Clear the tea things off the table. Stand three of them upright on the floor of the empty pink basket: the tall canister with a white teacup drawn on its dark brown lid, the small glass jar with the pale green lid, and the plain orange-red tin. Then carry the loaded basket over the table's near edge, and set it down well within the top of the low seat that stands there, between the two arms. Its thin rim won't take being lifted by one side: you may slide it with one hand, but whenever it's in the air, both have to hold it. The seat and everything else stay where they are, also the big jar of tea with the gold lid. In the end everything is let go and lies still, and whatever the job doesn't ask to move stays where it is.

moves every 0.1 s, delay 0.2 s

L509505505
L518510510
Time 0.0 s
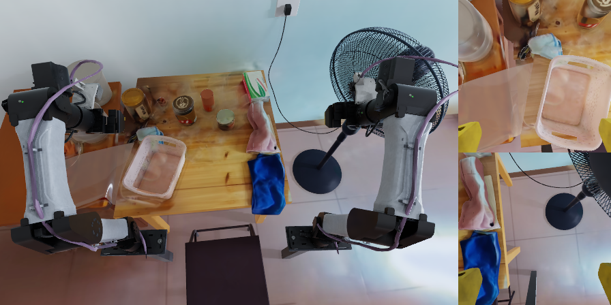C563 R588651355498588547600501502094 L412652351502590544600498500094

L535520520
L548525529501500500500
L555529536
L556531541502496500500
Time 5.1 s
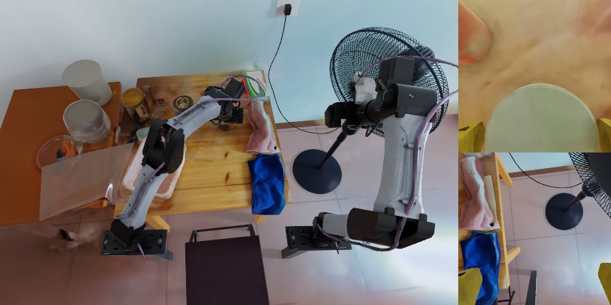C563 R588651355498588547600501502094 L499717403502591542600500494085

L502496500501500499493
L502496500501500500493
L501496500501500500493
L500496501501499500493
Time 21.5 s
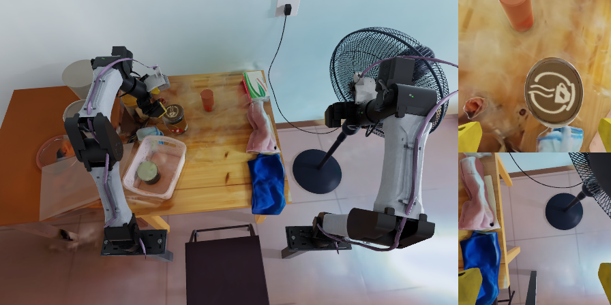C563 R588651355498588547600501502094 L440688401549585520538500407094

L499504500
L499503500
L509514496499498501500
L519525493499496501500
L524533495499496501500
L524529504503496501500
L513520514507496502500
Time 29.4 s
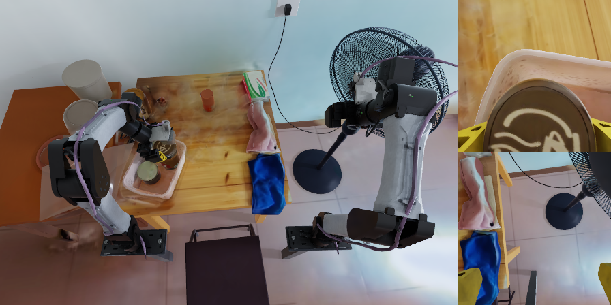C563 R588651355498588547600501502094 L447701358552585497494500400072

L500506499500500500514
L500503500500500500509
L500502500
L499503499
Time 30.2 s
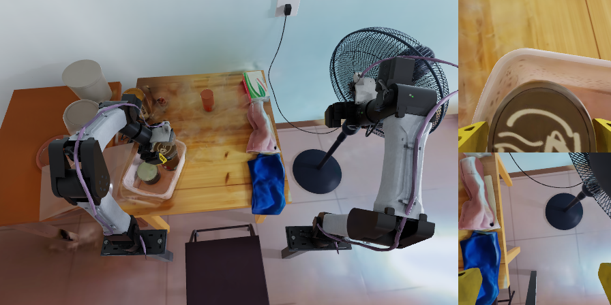C563 R588651355498588547600501502094 L447703358553585497494500400081

L498501499
L498501499
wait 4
L499486499
L499471499
L503455507501494501500
L507444516502487500500
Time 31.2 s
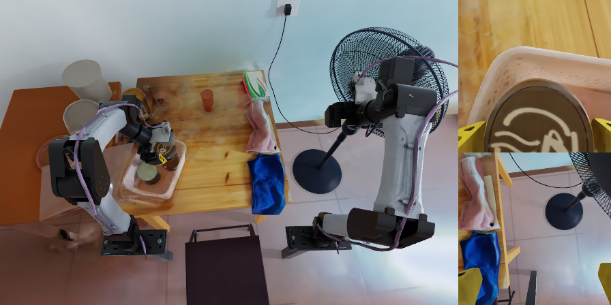C563 R588651355498588547600501502094 L447702357553585496494498400081

L517456535501477500500
L527470552500468499500
L535486568500464499500
L537498581500461498500
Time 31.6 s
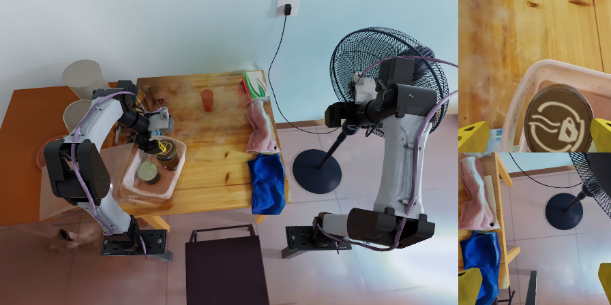C563 R588651355498588547600501502094 L450689366552585506510501401081

L535503588501459498500
L534499592503457498500
L534493592505458498500
L534491591506458498500
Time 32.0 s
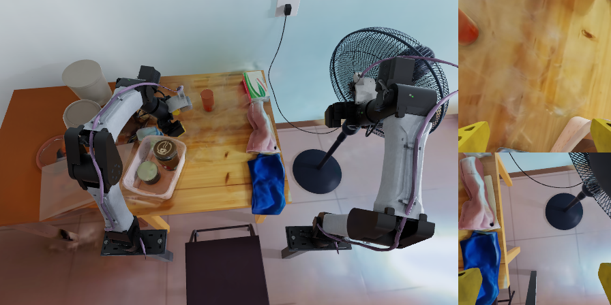C563 R588651355498588547600501502094 L462694387546587518543496410081

L529491580506462497500
L524492568505466497500
L517492551504472498500
L513491538503478498500
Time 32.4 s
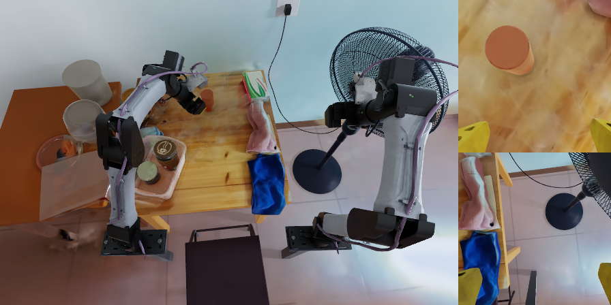C563 R588651355498588547600501502094 L472696411536587535570499429081

L508491520502485499500
L505492510502491499500
L504493504502495499500
L505491505503496499500
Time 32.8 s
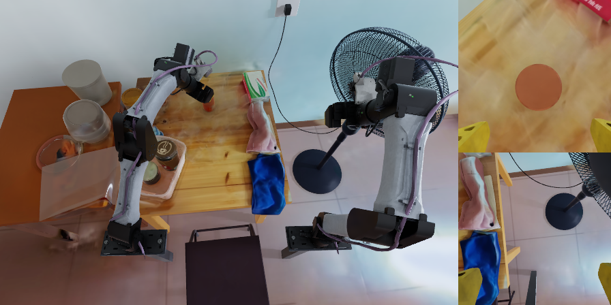C563 R588651355498588547600501502094 L475696419530586540581499441081

L506491506504497499500
L506491506504498499500
L507491506504499499500
L506491506504499499500
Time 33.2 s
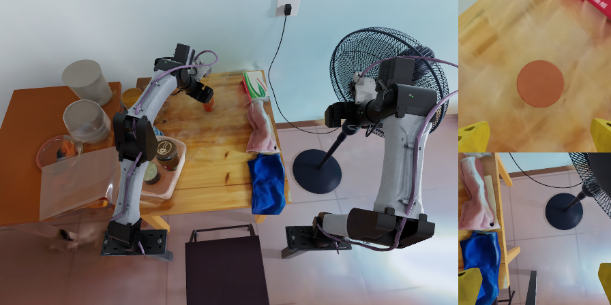C563 R588651355498588547600501502094 L474696419529587540582499443081

L504492506504500499500
L501496505
L500499503
L499499502
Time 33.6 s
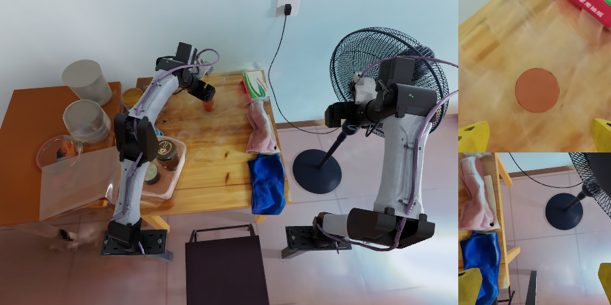C563 R588651355498588547600501502094 L476694420529585543583500444081

hold
hold
hold
L503513506
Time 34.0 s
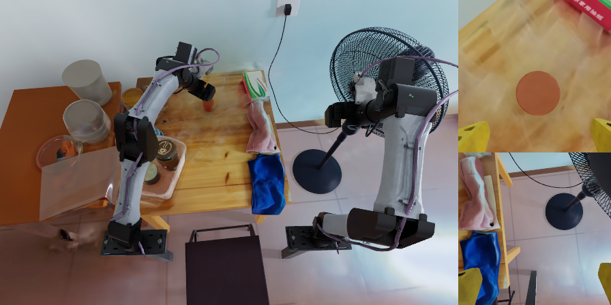C563 R588651355498588547600501502094 L476694421529585544583500444081

L507525513
L510535517
L512541517
L510535511
L509525508
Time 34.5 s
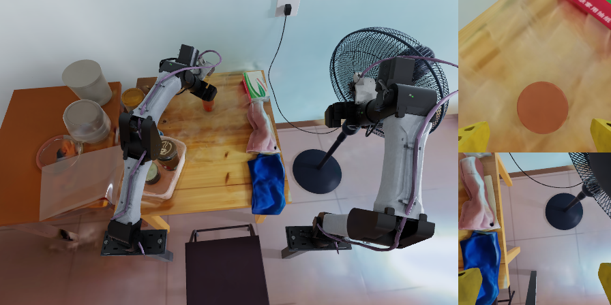C563 R588651355498588547600501502094 L478702425529585544583500444081

L507511505
L505503503
L504503501
L503504499
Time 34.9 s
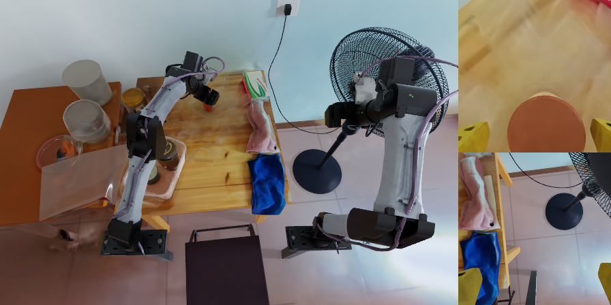C563 R588651355498588547600501502094 L479708427529585544582501443081

L503505498
L503506498
L503506497498500500495
L502506498498500500495
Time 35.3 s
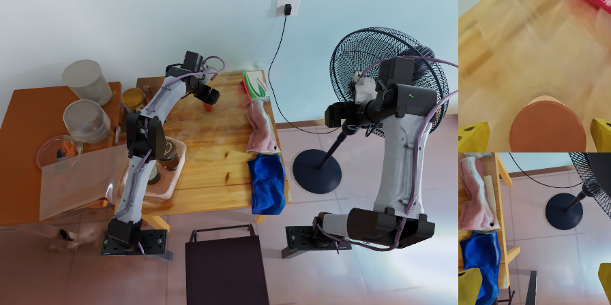C563 R588651355498588547600501502094 L480707428530584545582501443081

L501506498499500500493
L500504499499499500493
L499502499499500500493
L499500499500500500493
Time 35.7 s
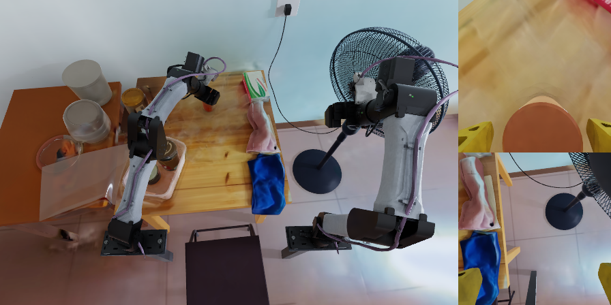C563 R588651355498588547600501502094 L480709427530585544583500444071

L499500499500500500493
L500500499500500500493
L500498500500500500493
L500497500500500500493
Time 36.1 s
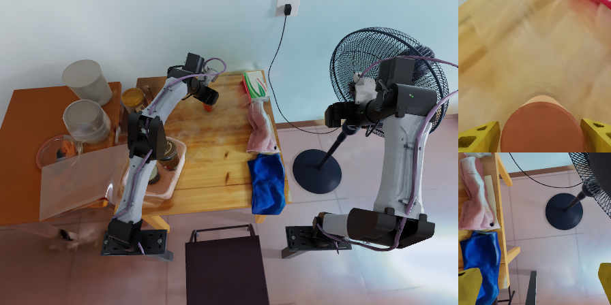C563 R588651355498588547600501502094 L480710427529585543583500444061

L500497500500500500493
L500496500500500500493
L500497500500500500493
L500497500501500500495
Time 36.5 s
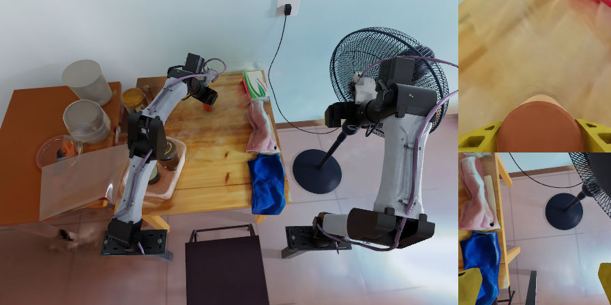C563 R588651355498588547600501502094 L480710427529585543583500444053

L500497501501500500495
L500497501501500500506
L500497501
L497485493501504500500
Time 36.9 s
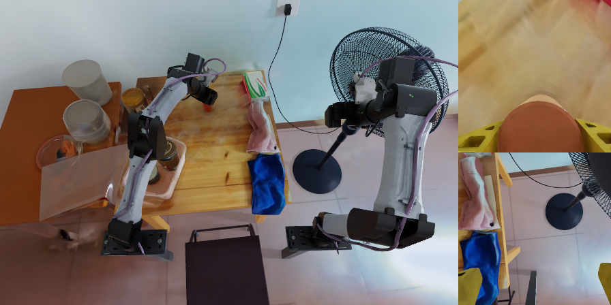C563 R588651355498588547600501502094 L480710427529585543583500444053

L495473484501508500500
L490452468501516500500
L486430454501522500500
L483414445503527498500
L479408440504530497500
L475424428503532498500
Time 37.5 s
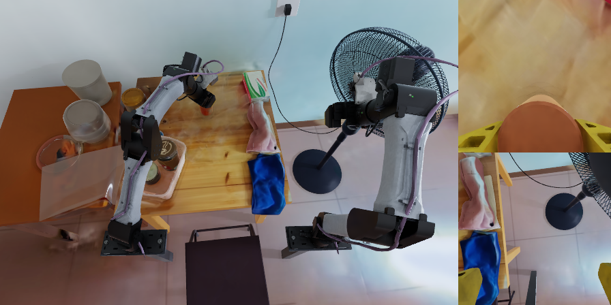C563 R588651355498588547600501502094 L478699416534587536573500431053

L475443418500533499500
L475468408497534500500
L476480406497534499500
L476490404498533498500
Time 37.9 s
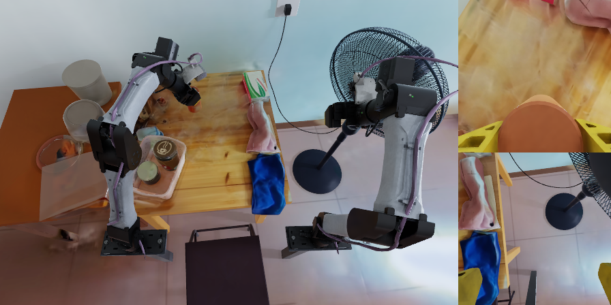C563 R588651355498588547600501502094 L468677396543586528552502414053

L476494405500533497500
L476495405501532496500
L477496406501532495500
L478497407501532495500
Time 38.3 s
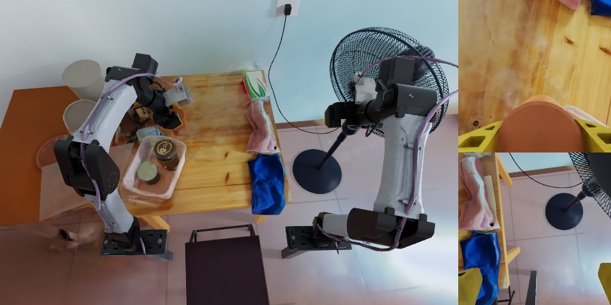C563 R588651355498588547600501502094 L457677369546588512526499403053

L479498406500532495500
L482499413499529495500
L485499420498526495500
L491498436497521494500
